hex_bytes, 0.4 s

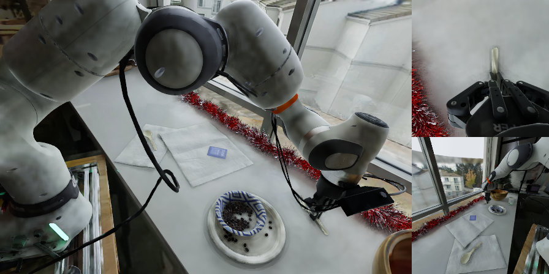R 387 544 366, 2 100 -5, -95 0 -30, 9. Camera 558, 5 59 81, 100 -8 0

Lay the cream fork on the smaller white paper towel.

81080076C800800800FFA
